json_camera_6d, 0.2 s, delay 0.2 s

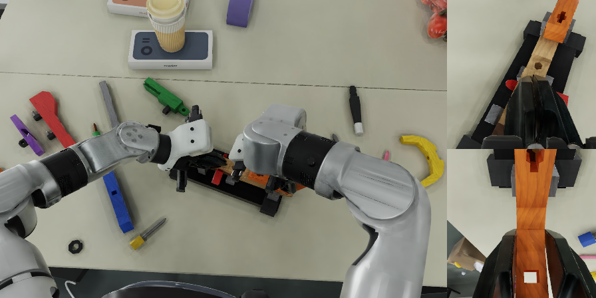R 114 59 632, 21 50 84, 37 -83 41, 20. L -2 23 664, 84 20 51, 4 91 -41, 0. Camera 683, 0 -41 -91
{"right": {"position": [0.114, 0.059, 0.632], "rotation": [-0.903, -0.226, 0.365, 0.373, -0.834, 0.407], "gripper": 0.020}, "left": {"position": [-0.002, 0.023, 0.664], "rotation": [0.548, -0.359, -0.755, 0.036, 0.913, -0.407], "gripper": 0.000}}

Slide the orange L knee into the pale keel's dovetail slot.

{"right": {"position": [0.113, 0.057, 0.634], "rotation": [-0.908, -0.223, 0.355, 0.364, -0.839, 0.404], "gripper": 0.034}, "left": {"position": [-0.002, 0.023, 0.664], "rotation": [0.548, -0.359, -0.755, 0.037, 0.913, -0.407], "gripper": 0.000}}
